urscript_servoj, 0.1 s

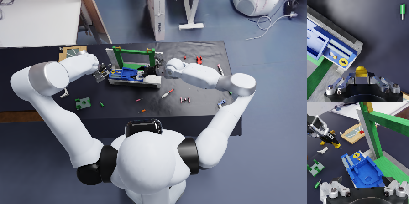R joints 21 49 -72 92 98 -20 -14, 545 60 143, 28 79 -55, 78 -52 -34, 89. L joints 102 76 -33 -99 -14 -13 13, 563 259 156, 36 2 -93, -41 90 -14, 25. Camera -28 -21 1167, 34 -2 -94, -9 -100 -1
servoj([0.3660, 0.8510, -1.2624, 1.6141, 1.7041, -0.3565, -0.2364]) # right
rq_move(2) # right
servoj([1.7855, 1.3205, -0.5774, -1.7342, -0.2472, -0.2248, 0.2249]) # left
rq_move(183) # left

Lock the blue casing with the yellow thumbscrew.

rq_move(0) # right
servoj([1.8226, 1.3123, -0.6311, -1.6709, -0.1021, -0.3063, 0.2182]) # left
rq_move(255) # left
